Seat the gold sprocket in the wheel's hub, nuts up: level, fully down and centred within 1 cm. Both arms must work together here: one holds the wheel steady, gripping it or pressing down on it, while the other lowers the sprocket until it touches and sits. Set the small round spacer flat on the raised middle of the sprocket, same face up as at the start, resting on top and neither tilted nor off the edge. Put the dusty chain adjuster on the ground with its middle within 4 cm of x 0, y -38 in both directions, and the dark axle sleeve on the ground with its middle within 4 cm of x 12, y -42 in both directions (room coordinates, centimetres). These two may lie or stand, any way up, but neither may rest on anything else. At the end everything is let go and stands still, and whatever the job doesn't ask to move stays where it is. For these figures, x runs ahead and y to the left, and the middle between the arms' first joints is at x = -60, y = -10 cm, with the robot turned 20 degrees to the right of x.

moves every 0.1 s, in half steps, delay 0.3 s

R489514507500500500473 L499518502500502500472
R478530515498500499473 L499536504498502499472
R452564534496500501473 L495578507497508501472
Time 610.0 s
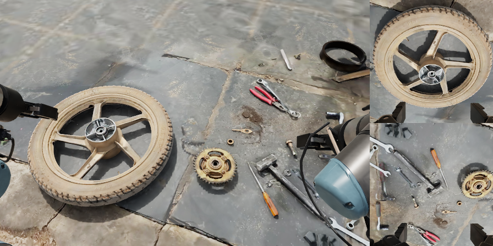C551 R586637344504588547401499510088 L405633366507586550401501511088

R429594549491498501490 L495614509495512502490
R407624565487498502484 L493654513490520503483
R388646575485496501500 L491682514488526504500
R378660580481496500500 L490702516485530505500
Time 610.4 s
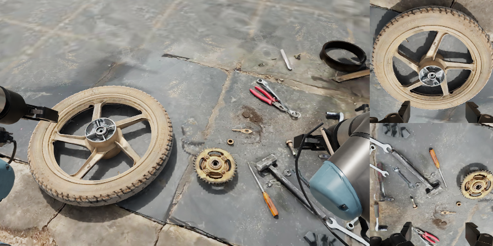C551 R583640346504589546401499510070 L405637367507586550401501512070

R371668584478496501500 L490712516485534505500
R368670585478496501500 L488716515483536507500
R366672586477496500500 L489720513483536507500
R366674586477496500500 L489714513485534505500
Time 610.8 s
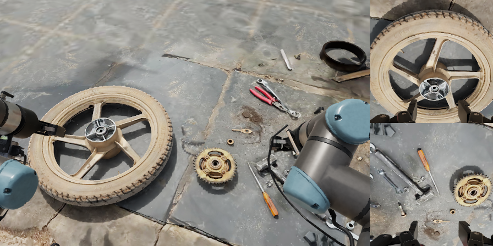C551 R571656355503591541400499509061 L404657368510589545402500522060

R366674586477496500500 L489708513485532505500
R369672583478496501500 L490684511488526504500
R371668582480496502500 L491662507490522503500
R385650574483496500500 L494626506493514502500
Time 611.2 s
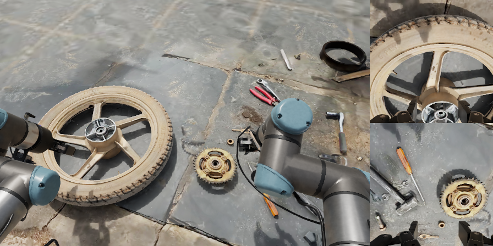C551 R556676365502595532400500507061 L403683371514592537407499536060

R398632566487498500500 L494598504496510501500
R418604552490498499500 L497564503497506501500
R437580539494500500500 L497538501
R459552526 L498520499
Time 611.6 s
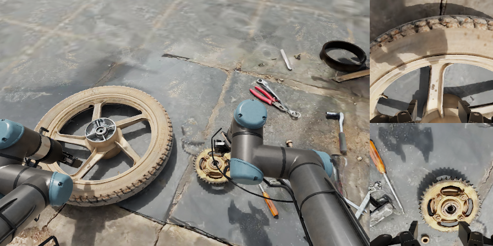C551 R541696375501597524400500506061 L402703372516594532411500545060

R475532517 L500510500
R487518508 L500506500
R494508504
R497504503
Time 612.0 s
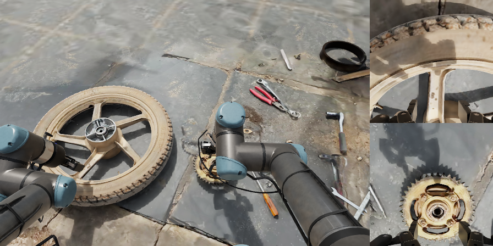C551 R533707380501598520400500505061 L402709372516594531412500547060

hold
hold
hold
hold
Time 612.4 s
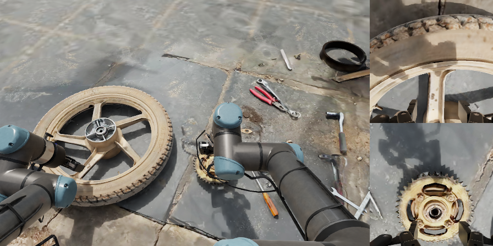C551 R531708381501598520400500506061 L402709372516594530412500547060

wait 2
R501522503 L504518508
R502544507 L505536515
R504576512 L512566526
R505602517 L517590536
R505602517 L517594536
R504594514 L518590534
R502578511 L514576526
R503564510 L512564521
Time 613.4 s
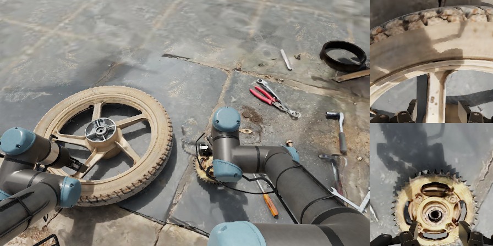C551 R532716383501598520400500506061 L403716375516594531412500547060

R502544505 L507546515
R501528503 L505530510
R502516501 L502516505
R500510500 L501508503
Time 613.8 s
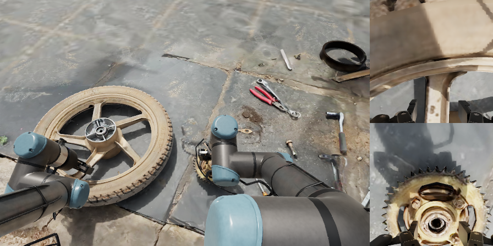C551 R532725385501598520400500506061 L405726379516594530412500547060

R501506498
hold
hold
hold
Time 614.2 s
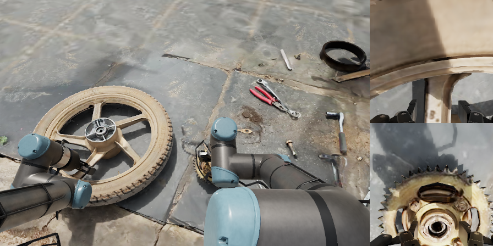C551 R532728385501598520400500506061 L405728380516594530412500547060

hold
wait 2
R500498500500500500460 L500498500500500500460
R500496500500500500460 L500498500500500500460
R500496500500500500460 L500498500500500500460
